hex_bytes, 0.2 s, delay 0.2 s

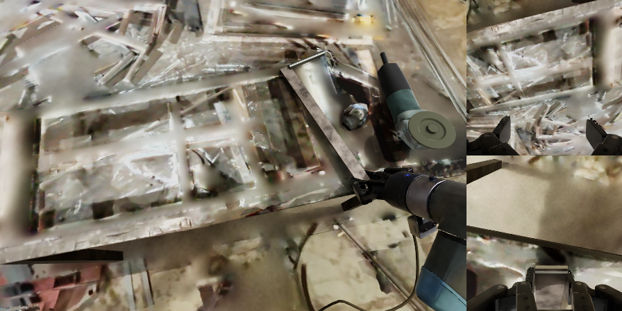R 305 645 183, -21 87 44, -91 0 -43, 35. L -301 250 103, 1 88 48, -100 -2 6, 88. Camera 670, -1 93 35, 100 1 0

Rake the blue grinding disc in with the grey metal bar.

6719008D683380685DFEF800800800800800800000
